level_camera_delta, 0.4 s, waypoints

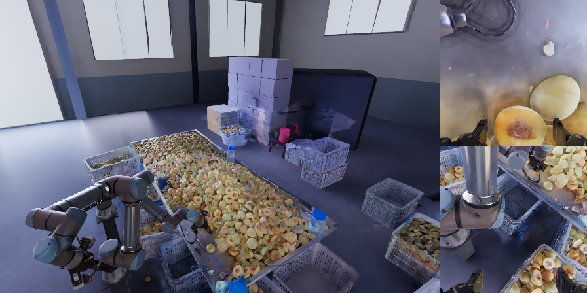R -512 900 662, 29 87 39, 93 -17 -32, 87. L -87 1267 1275, 33 82 47, -56 -23 80, 80. Camera 1685, 0 41 91, 100 0 0

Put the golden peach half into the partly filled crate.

R500500500500500500501 L500499499500500500487
